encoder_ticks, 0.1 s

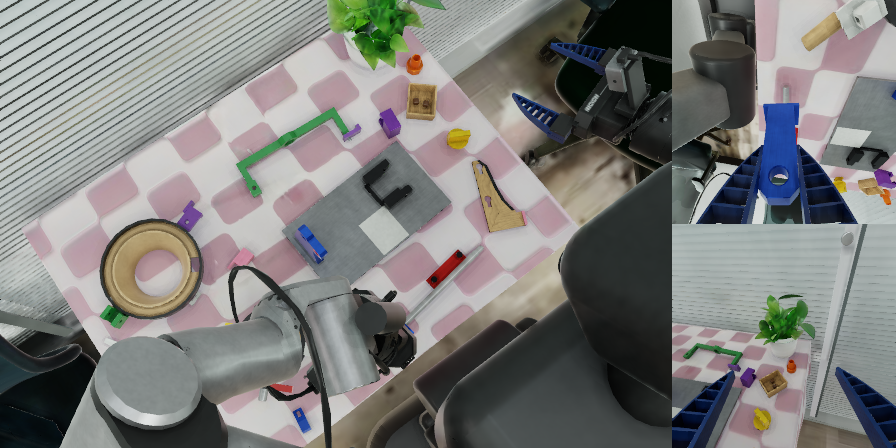R joints 28 -8 -31 -131 97 -51 33, 339 -311 243, 93 27 -26, 27 -96 -3, 102. L joints 69 158 53 -143 66 28 -116, 177 88 156, -8 -30 -95, 98 14 -13, 31. Camera 153 208 1120, 20 -15 -97, -59 -81 0
2372,1962,1698,555,3149,1473,2420,102,2833,3841,2650,424,2796,2363,732,31

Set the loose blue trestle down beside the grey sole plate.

2372,1962,1698,555,3149,1473,2420,102,2891,3919,2688,507,2737,2380,705,0
